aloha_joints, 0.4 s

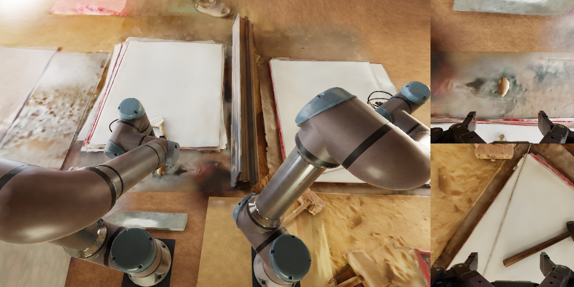R joints 37 -70 100 -126 -86 1, 487 -625 265, 12 -7 -99, 80 59 6, 88. L joints 78 -93 136 -140 -88 -14, 421 276 218, 14 0 -99, -5 100 0, 88. Camera -138 -9 1108, 56 2 -83, 5 -100 1
[1.362, -1.627, 2.369, -2.444, -1.538, -0.241, 1.00, 0.641, -1.228, 1.744, -2.204, -1.509, 0.025, 1.00]

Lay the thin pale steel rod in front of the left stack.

[1.390, -1.231, 2.336, -2.669, -1.571, -0.228, 1.00, 0.608, -0.812, 1.331, -2.086, -1.563, 0.313, 1.00]
